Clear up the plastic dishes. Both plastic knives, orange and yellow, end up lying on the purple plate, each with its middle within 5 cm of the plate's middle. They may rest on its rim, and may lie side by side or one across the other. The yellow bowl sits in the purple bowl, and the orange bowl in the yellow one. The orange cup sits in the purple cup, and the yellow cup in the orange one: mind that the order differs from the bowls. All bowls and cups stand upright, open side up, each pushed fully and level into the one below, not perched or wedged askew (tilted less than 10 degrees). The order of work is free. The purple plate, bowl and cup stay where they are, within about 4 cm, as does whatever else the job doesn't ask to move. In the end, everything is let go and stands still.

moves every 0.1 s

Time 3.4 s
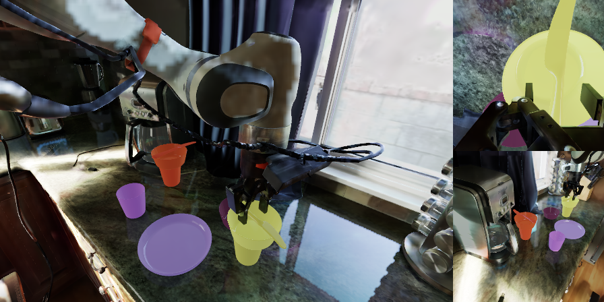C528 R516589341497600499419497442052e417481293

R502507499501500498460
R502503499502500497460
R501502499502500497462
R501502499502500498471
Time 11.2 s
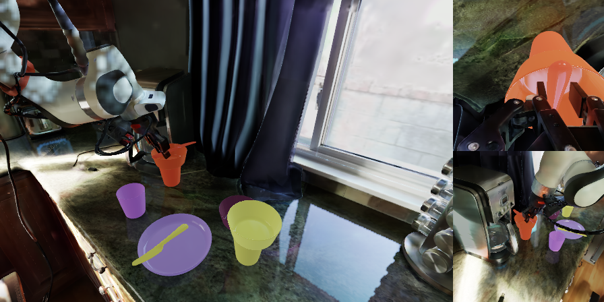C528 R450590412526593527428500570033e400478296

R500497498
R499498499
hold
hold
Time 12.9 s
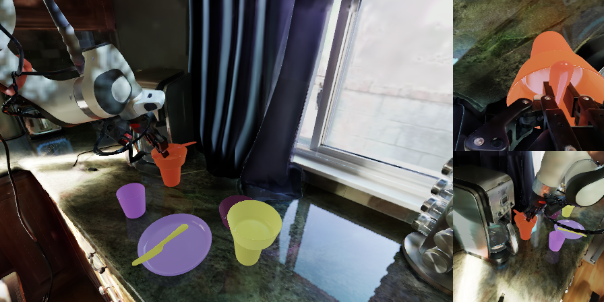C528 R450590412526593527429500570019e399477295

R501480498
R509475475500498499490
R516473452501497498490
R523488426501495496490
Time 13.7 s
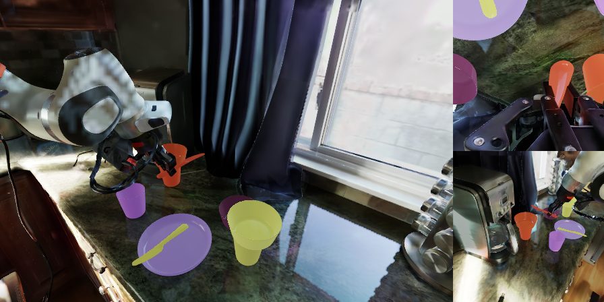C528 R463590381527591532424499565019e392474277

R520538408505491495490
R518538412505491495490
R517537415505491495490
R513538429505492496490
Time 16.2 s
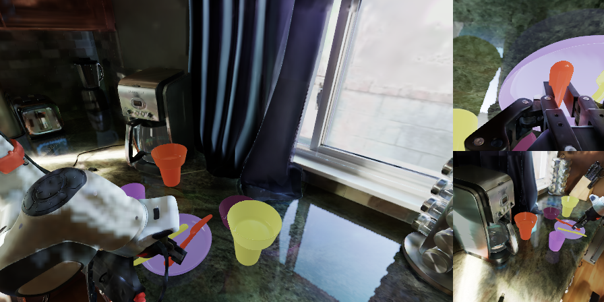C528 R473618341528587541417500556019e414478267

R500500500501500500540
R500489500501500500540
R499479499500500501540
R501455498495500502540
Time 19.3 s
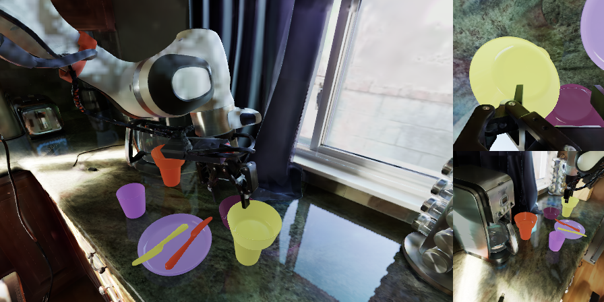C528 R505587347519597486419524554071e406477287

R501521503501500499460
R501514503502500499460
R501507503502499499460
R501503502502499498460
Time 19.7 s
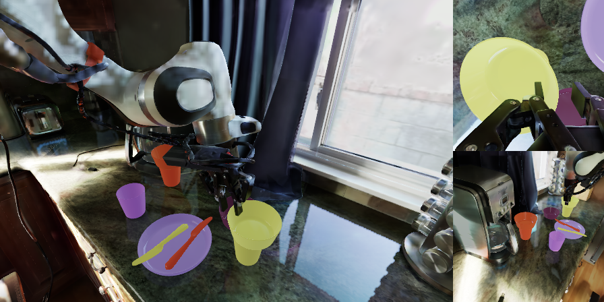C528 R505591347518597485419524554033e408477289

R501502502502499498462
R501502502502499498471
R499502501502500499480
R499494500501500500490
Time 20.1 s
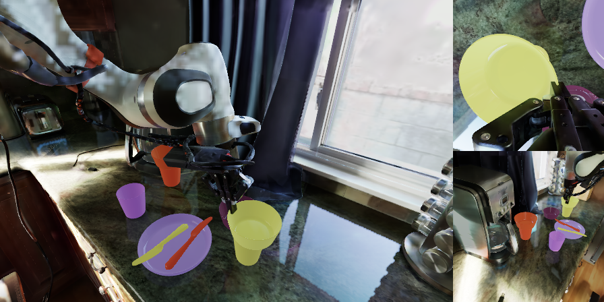C528 R506591348520597486419524554003e408477289

R499484500
R495480519
R491476537
R486483559
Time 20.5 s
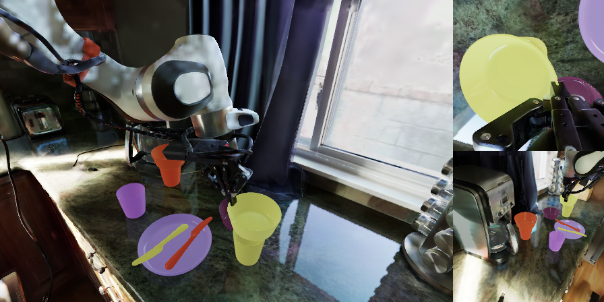C528 R505587353522597488419525554002e408477289

R483491576499501501498
R486512573
R491531563498501502498
R498537543497501502498
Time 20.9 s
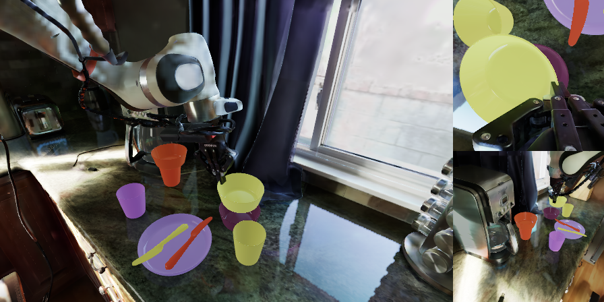C528 R499589372522597488419525554002e411480296

R504535528497501502498
R507521518
R507509512
R506500509
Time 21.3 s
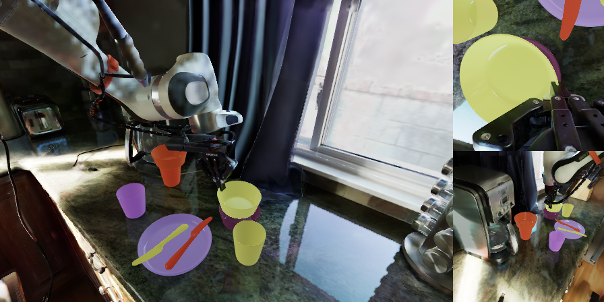C528 R499597376520597487419524554002e415483302

R505496507
R504496506
R503497505
R502498504
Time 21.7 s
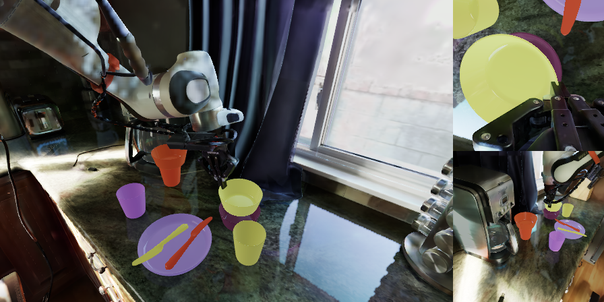C528 R500596378521597487419524554002e416483302

R501500503
hold
hold
R500500498
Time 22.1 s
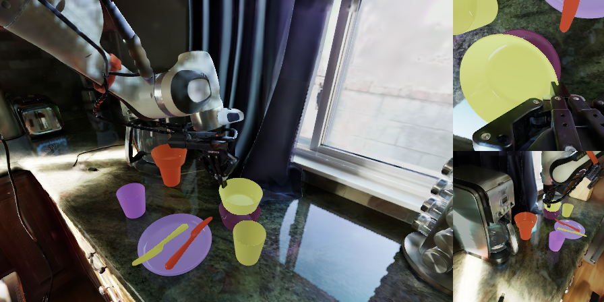C528 R500597378521597487419525554002e416484303

R500499498
R500499498
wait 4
R499508500
R499516500501500500498
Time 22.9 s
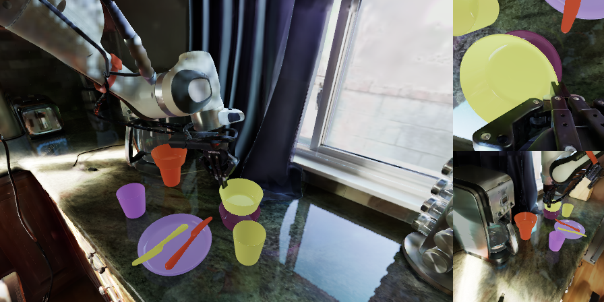C528 R500597378520597486419525554002e417484304

R499524501
R499531502
R500530502
R500527502
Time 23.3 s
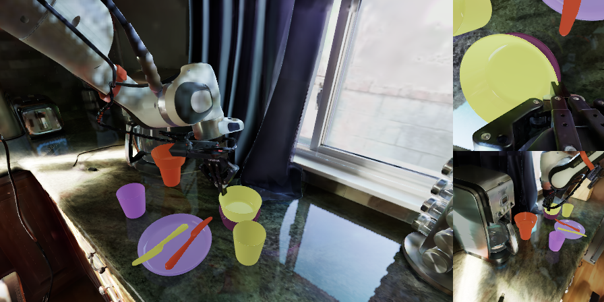C528 R500604378520597485419525554002e418486306

R500520502503500499498
R500514501503500499498
R499509501503500499498
R499505501503499499498
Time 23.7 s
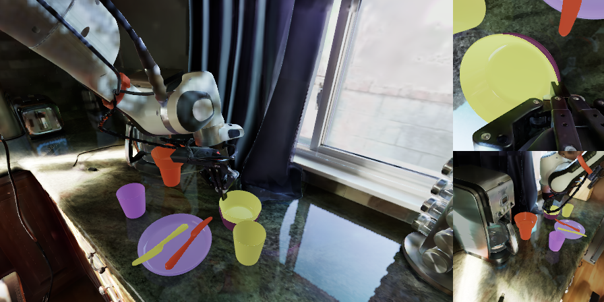C528 R500608378520597485420524554002e420487307

R499504501503499499498
R499503501
R499503500
R499503500
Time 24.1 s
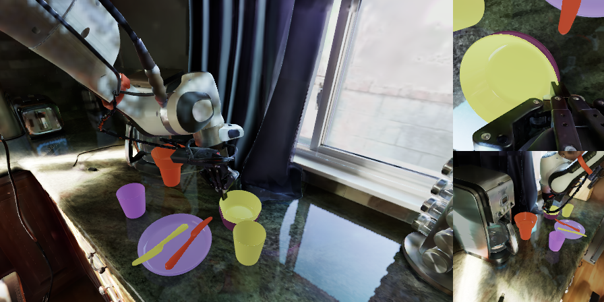C528 R500608379520597486419524554002e420487307

R498503499
R498501499
R499499499
R499497499
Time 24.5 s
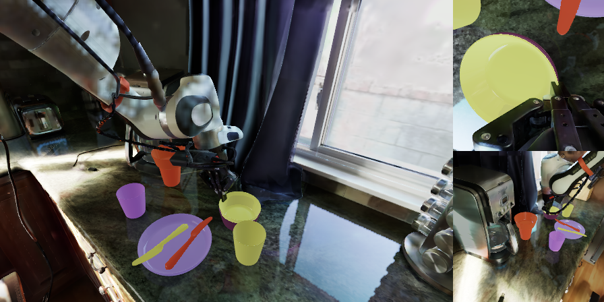C528 R500609379520597488419524554002e420487307

R500497498
R500497498
R500498499
R500500499
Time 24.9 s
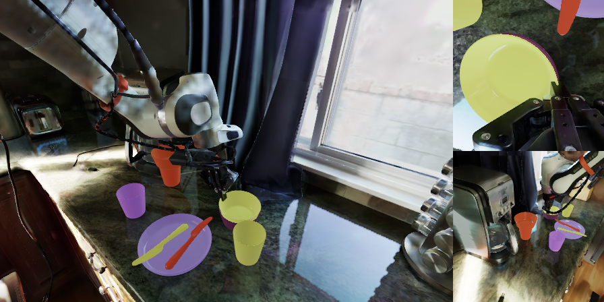C528 R500608379521597488419524554002e419487307

hold
hold
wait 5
R500500501500500500540
R500500501500500500540
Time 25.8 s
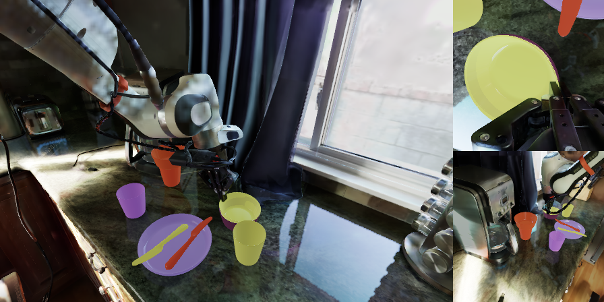C528 R500609378521597488419524554009e419487306

R500491501500500500540
R500481501500500500540
R492462507502500503540
R483445513503500507540
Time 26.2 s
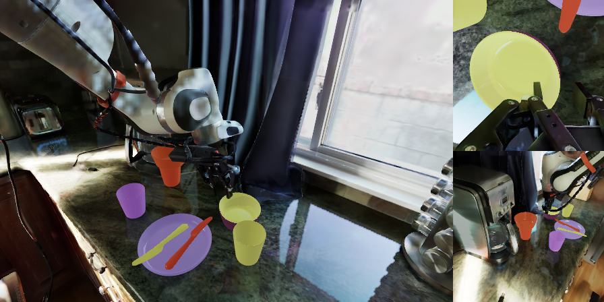C528 R500604379521597489420524555045e418485305

R464439527507500515540
R450439538511499521539
R438452549513499524530
R432466554514498526521
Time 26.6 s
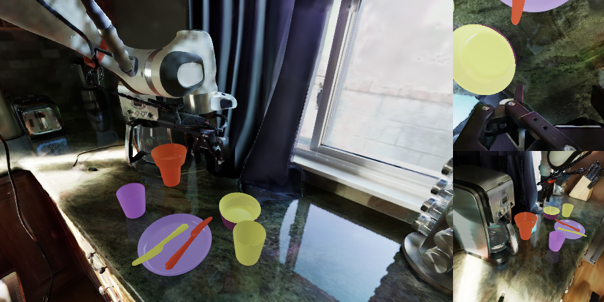C528 R486587390504600500418503558080e413482301

R433481555513498525512
R436489554513497524500
R452500542509497518500
R467508531506498512500
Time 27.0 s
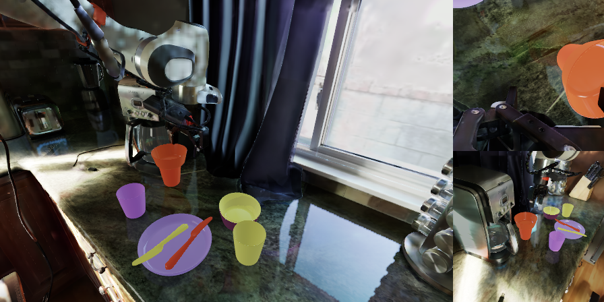C528 R468583404486598512419481556088e412482302

R482509520503498508500
R491506514502498506500
R496502512502498504500
R498500511502498504500
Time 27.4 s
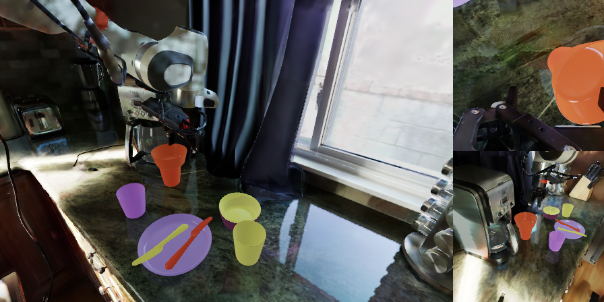C528 R466585405483598512420479556088e412483303

R497499511502499503500
R497499510502499504500
R498500508501499503500
R498500506
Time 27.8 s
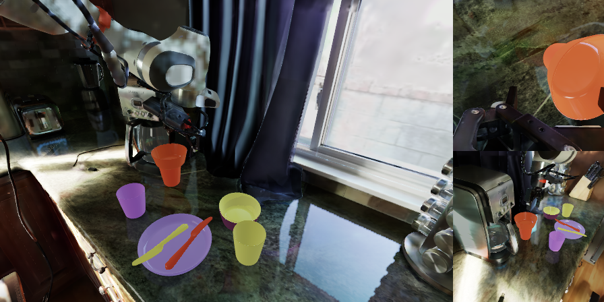C528 R465585407481597514420476555088e413483304

R498500503
R498500501
R498499499
R499499499
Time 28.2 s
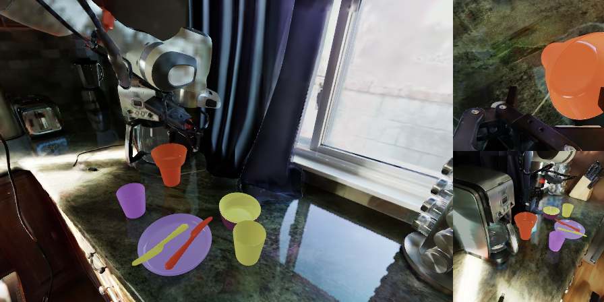C528 R465585408480597514420475554088e414484305

hold
hold
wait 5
R499512498500500500460
R499525498500500500460
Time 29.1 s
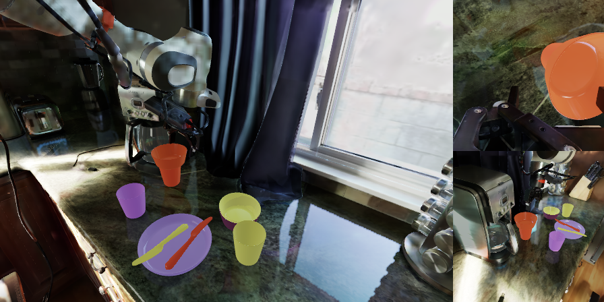C528 R465586408479597513420475555080e414484305

R499526499500500500460
R500523501501500499460
R501515502502500499460
R501508502502500498460
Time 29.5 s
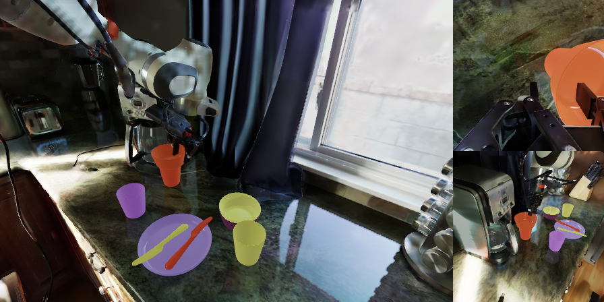C528 R464591408478597512420475555043e415485306

R502504502502500498460
R501503501502500498462
R502503501502500498471
R501503500501500499480
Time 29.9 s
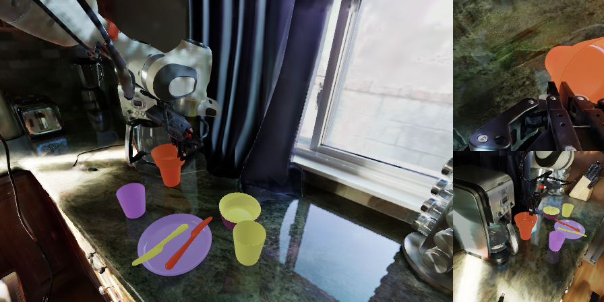C528 R465591408479597513420476555006e415485306

R501492498501500499490
R503481497
R521478482
R539477467
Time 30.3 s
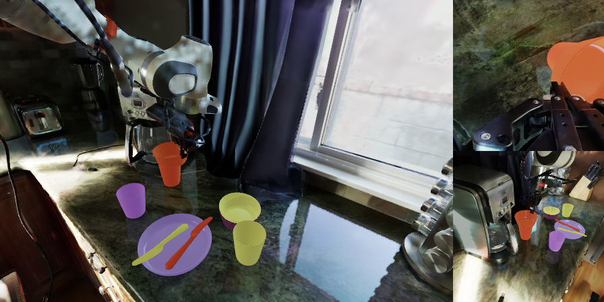C528 R468589407481597515420476554003e415484305

R557486451
R568494442
R572502440
R571507443499499503497
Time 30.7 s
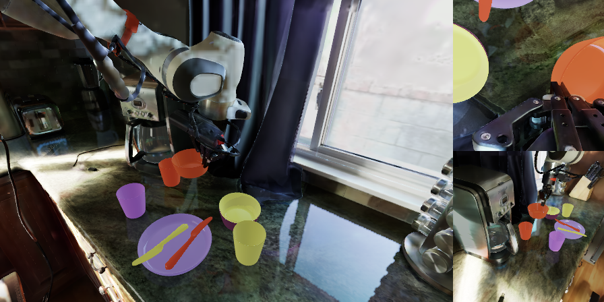C528 R489588389483597515420478555002e418484301

R570510447499499503497
R571512451499499503497
R570513455500499503497
R568513457500499504497
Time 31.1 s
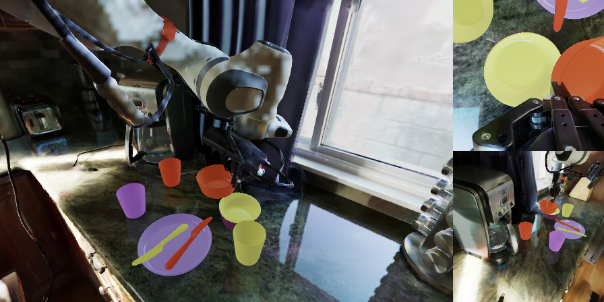C528 R509591371483597514420478555002e426487299

R555510468500499504497
R544508477500499503497
R526503491500499503497
R513500501500499503497
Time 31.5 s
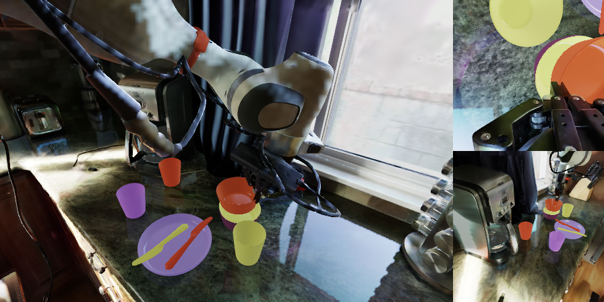C528 R522595362482597514420477555002e433491299

R505497505500499503497
R503496505499499503497
R502496504
R502497504
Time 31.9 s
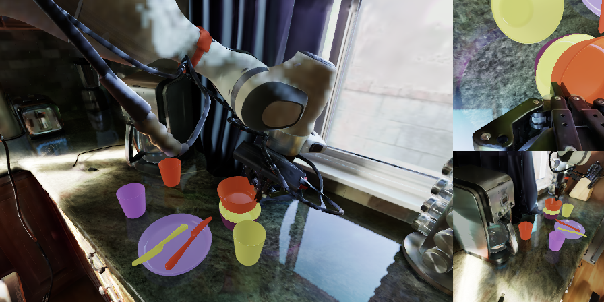C528 R522594362481597514420476554002e434492300

R502499503
R502500502
R502501500
R501500499
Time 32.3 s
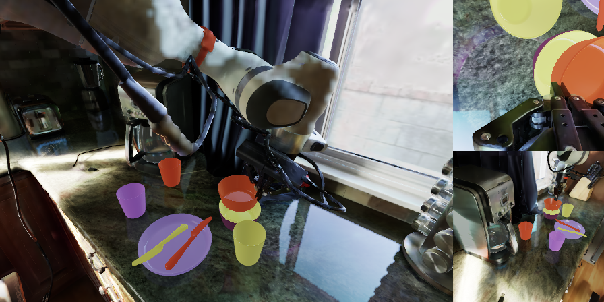C528 R523594364479597514419475554002e435493301

R501500498
R500499498
R499499498
hold
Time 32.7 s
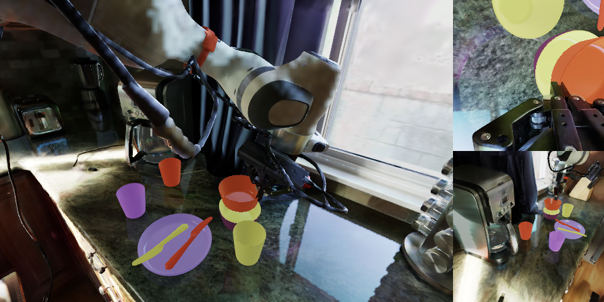C528 R523594363479597514420475554002e435493300

hold
hold
R499499498
R499499498
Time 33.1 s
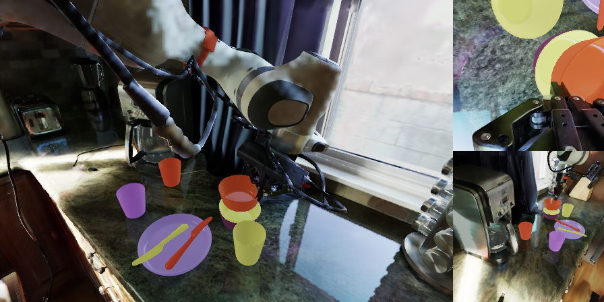C528 R523594363479597514420475554002e435493300

hold
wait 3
R499507499
R500516499500500501497
R500526499
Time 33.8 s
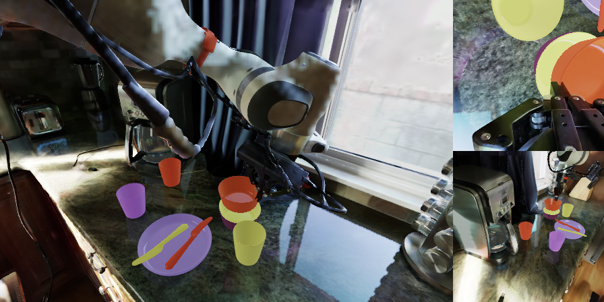C528 R522595363479597513420475555002e436493301

R502533499500500502498
R504533501
R506530502
R506524503
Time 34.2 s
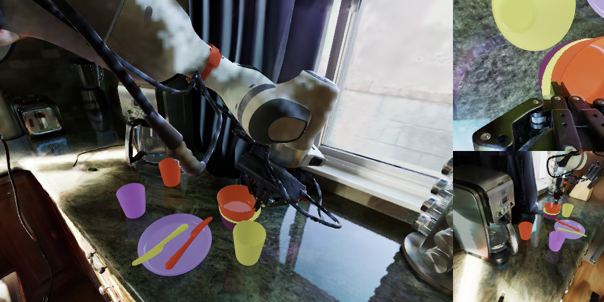C528 R522602362476596512421474556002e438495302

R506519504
R505513504
R505509504503499499498
R505507503503499499498
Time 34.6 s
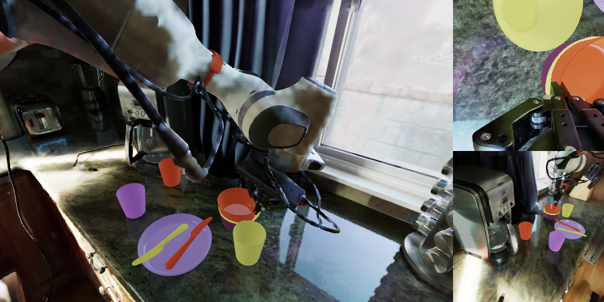C528 R522605362476596511421474556002e439496302

R505507503503499499497
R505507503503499499498
R505507504503499499498
R503507504
R502505504
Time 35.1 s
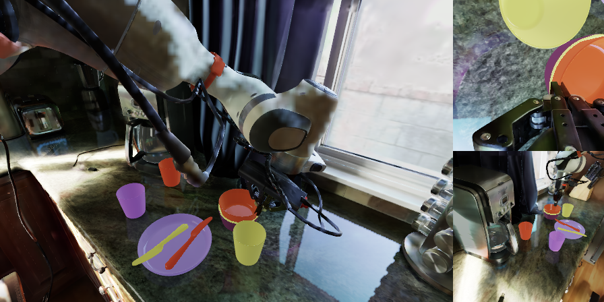C528 R523606362477597513420474555002e439497302

R501503502
hold
hold
hold
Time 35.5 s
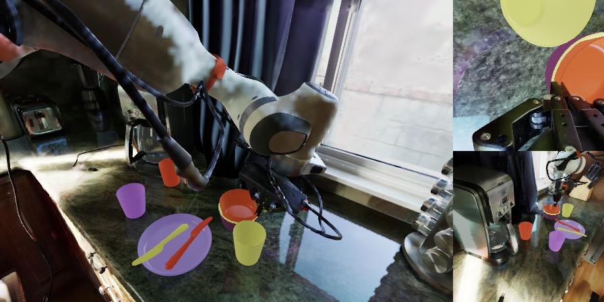C528 R523607363477596514420473554002e440497302

hold
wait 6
R499498500499500500540
R499498500499500500540
R499488500499500500540
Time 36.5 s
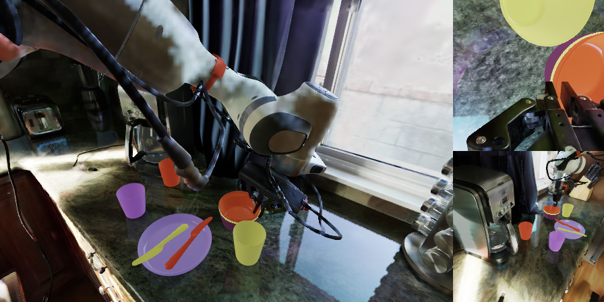C528 R523606363477596514420473554018e439497302

R499478500499500500540
R484468513500497499540
R468461525500493498540
R447470541501485496540
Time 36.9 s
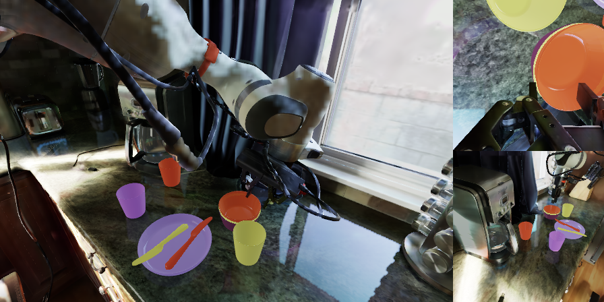C528 R520598368479596516418474550054e436494302

R432482550501478495539
R424494553501472493530
R425501552502470491521
R428504550504469491512
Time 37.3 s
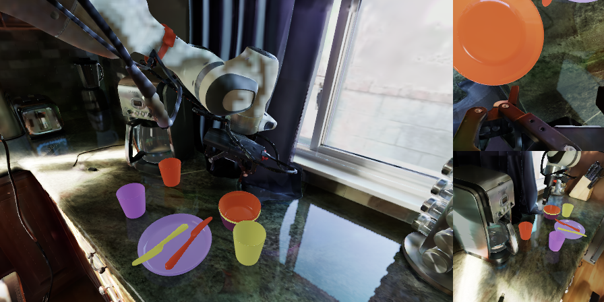C528 R498594389480597515406476526086e427489304

R430504548505469491500
R433503548506468492500
R434502548506468492500
R438503547506471493500
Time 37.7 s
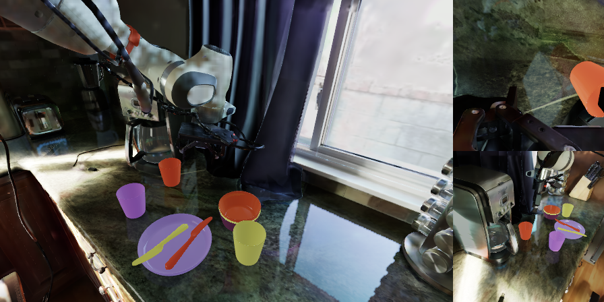C528 R476594407481597516402481493088e421487307

R441503546506474493500
R457509533504482495500
R473515522502489496500
R490515509500494497500
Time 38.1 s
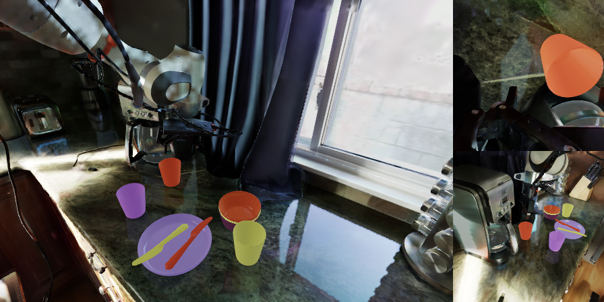C528 R460594418481596518404485475088e417487309

R501514502499497497500
R506511500499498498500
R506508500499498498500
R506507500
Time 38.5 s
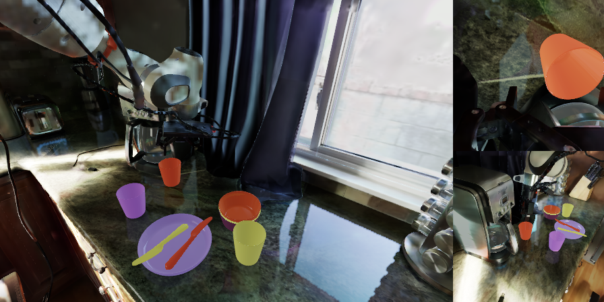C528 R460596419481596518405486474088e418488310

R506507500
R505506500
R504504500
R502502501
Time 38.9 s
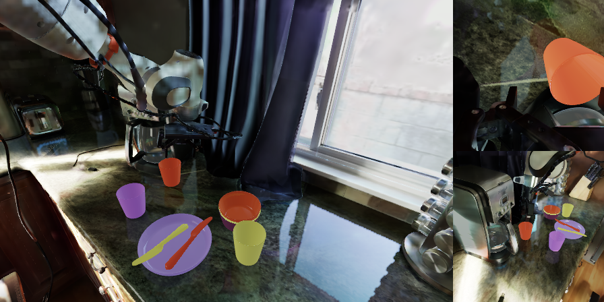C528 R461597418482597517405487473088e418488310

hold
R500499502
R500498502
R500499502
hold
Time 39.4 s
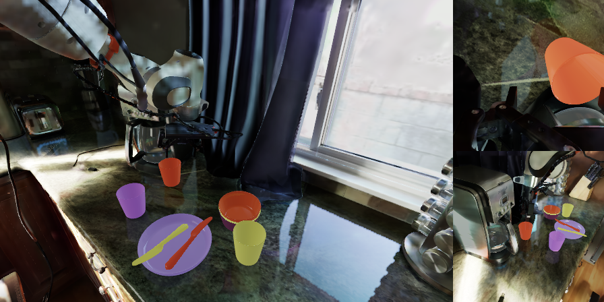C528 R461597419482597517405487473088e418488311

hold
hold
hold
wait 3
R499512500500501500460
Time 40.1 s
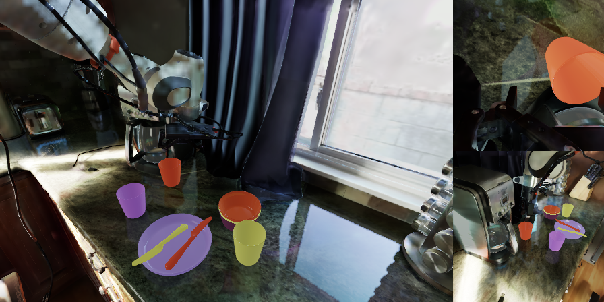C528 R461598419482597517405487473087e419489311

R498525500500501500460
R498525501500501500460
R499521500500500500460
R499512499500500499460
